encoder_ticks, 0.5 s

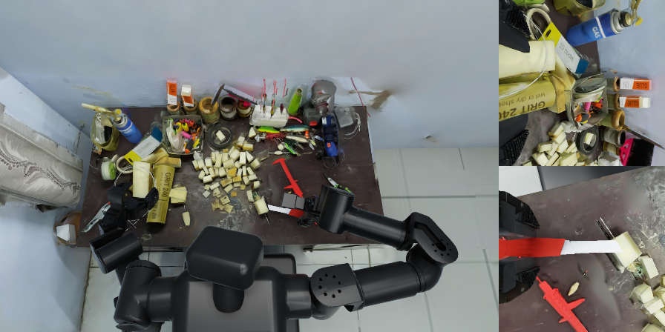R joints -74 -80 86 -150 -50 75 23, 259 -254 74, 5 14 -99, 97 -23 2, 28. L joints 19 9 29 -153 -14 72 -54, 371 349 147, 79 -17 -58, -22 -98 -2, 82. Camera 75 -44 1257, 31 -1 -95, -1 -100 0
1202,1138,3023,346,1475,2899,2307,28,2263,2150,2380,305,1886,2866,1430,82

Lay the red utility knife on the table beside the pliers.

1254,834,3100,521,1880,2425,2659,0,2263,2150,2380,305,1886,2866,1430,82
